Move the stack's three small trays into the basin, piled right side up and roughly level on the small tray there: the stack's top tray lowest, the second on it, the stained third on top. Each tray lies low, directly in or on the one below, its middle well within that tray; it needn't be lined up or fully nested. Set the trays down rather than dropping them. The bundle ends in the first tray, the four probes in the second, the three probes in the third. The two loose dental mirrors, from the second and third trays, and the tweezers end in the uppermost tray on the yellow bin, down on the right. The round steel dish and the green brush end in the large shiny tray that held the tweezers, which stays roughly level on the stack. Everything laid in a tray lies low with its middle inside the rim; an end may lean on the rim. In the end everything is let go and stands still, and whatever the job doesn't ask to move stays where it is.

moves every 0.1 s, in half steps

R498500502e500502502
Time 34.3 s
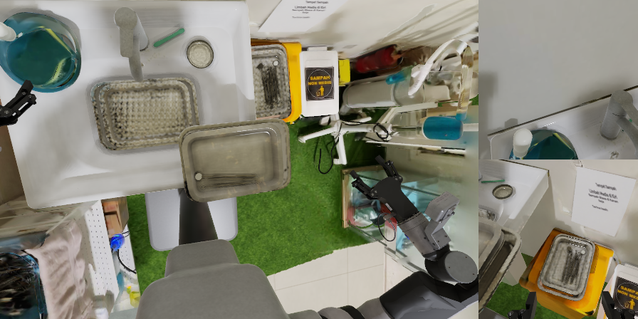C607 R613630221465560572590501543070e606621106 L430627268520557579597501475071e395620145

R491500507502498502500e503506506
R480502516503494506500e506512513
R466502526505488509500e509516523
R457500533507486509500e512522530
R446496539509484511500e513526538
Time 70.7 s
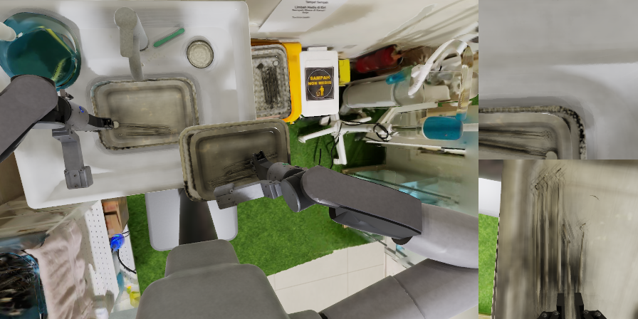C607 R549659218495600498473500596009e624568194 L449688244507598482400506492029e407580202

R486500496
R486500496
R487500494
R487500494500496500500
R489502494
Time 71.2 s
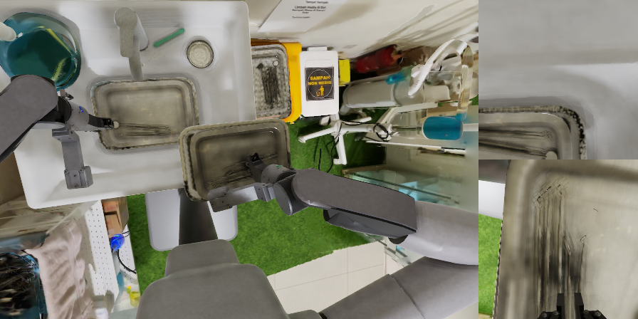C607 R546659218495600498472500596009e621567197 L449688244507598482400506492029e407580202

R488502496
R492500497e491486507
R496502499e491486505
R502504502
R500506500
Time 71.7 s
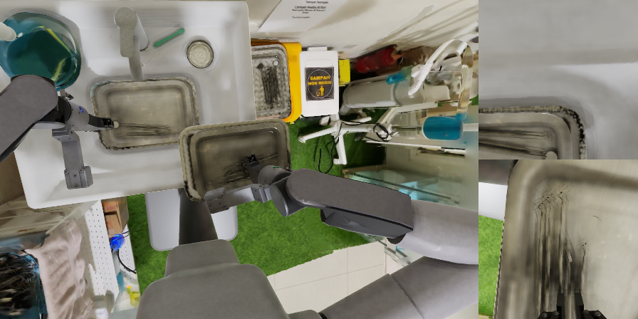C607 R544660217495600498471500596009e620566198 L449688244507598482400506492029e407580202

R500506500
R500508498
R500508500
R502508500
R502508500e494488503
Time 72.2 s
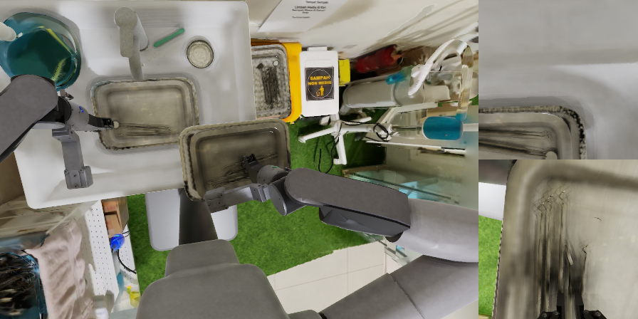C607 R544662217495600498471500596009e619566199 L449688244507598482400506492029e407580202

R500508500e494488503
R502506502
R502506502
R502508502500500500490
R504510502500500500490
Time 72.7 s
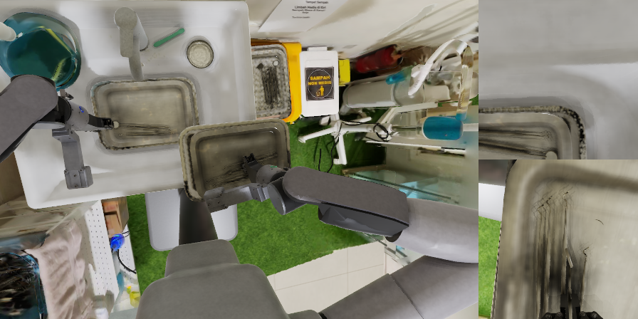C607 R544662217495600498471500596002e619565199 L449688244507598482400506492029e407580202

R504508501
R502506500
R504506501
R504506501
R502506500
R504506501
R504506501
R502506500
R504506501
R504506501
R504506501
R504506501
R504506501
R504504501
R504504501
R504504501500500498514
R502500500500500498512
R502500498500500500525
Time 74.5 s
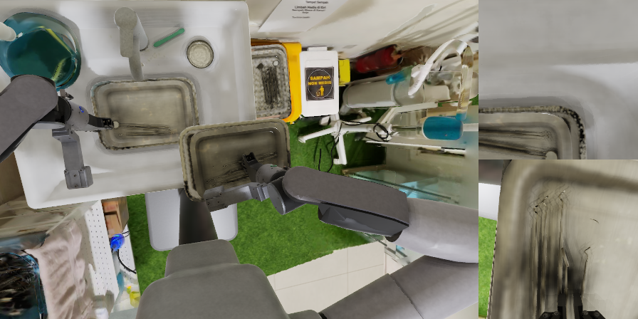C607 R544662218494600500471498596010e619565199 L449688244507598482400506492029e407580202

R505500495498500500520
R505502491496502498513
R506506487494500497505
R506502489
R506496489
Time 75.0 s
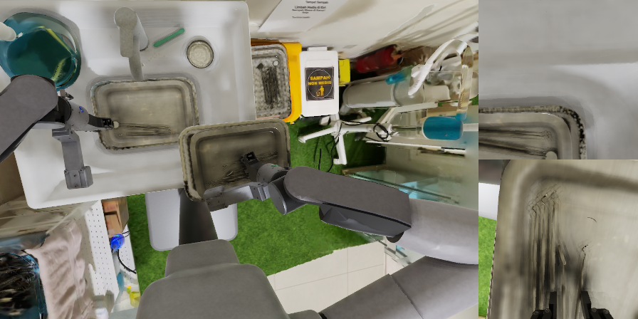C607 R544661218495600499471499596025e619564199 L449688244507598482400506492029e407580202

R503496492
hold
hold
hold
R505498511
R509498523
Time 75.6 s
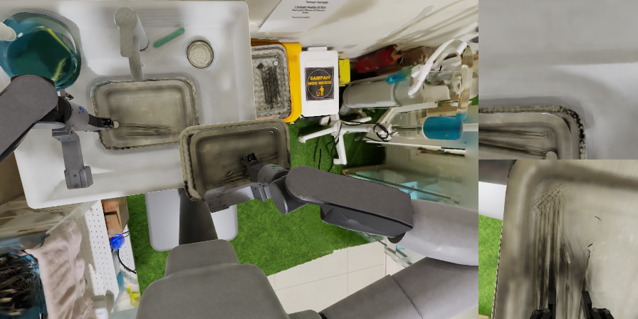C607 R545661218495600498471501596026e619564199 L449688244507598482400506492029e407580202

R512500532
R512500532
R510500530
R509500523
R504502513
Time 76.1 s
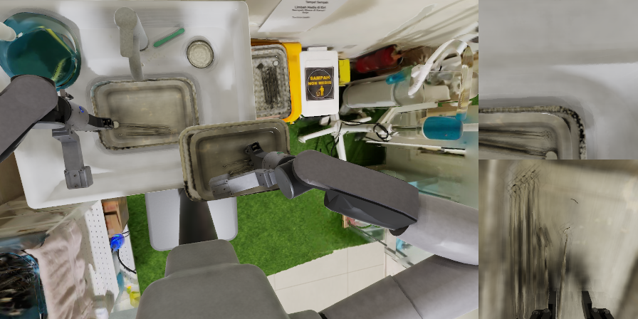C607 R547661224495600498471501596026e619563198 L449688244507598482400506492029e407580202

R501506504
R500510502
R502514500
R501512504
R499510510
